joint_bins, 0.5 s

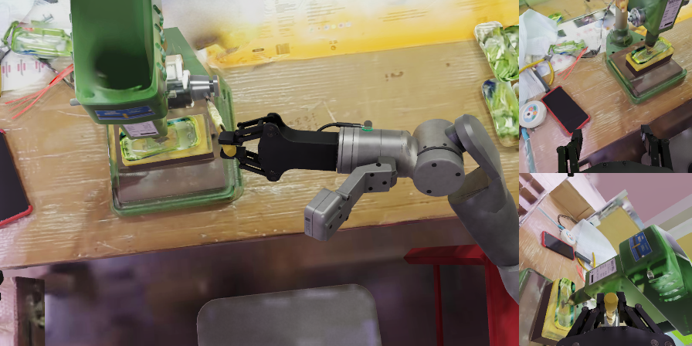R joints 21 26 -30 -113 -11 -9 47, 376 90 286, 21 97 -14, 56 -1 83, 15. L joints 55 32 -79 -128 -34 46 -67, 260 432 250, 75 -31 -59, -39 -92 -1, 72. Camera 168 72 969, 24 -3 -97, -11 -99 0

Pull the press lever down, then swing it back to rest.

162 114 135 151 170 182 165 0 128 128 128 128 128 128 128 255
